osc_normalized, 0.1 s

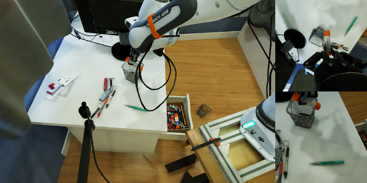R 467 446 193, 18 25 -95, -91 41 -6, 26. Camera -115 606 800, 54 -18 -83, -32 -95 0

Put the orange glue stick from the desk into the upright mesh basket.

[0.039, -0.011, 0.002, 0.046, -0.011, -0.026, 1.00]
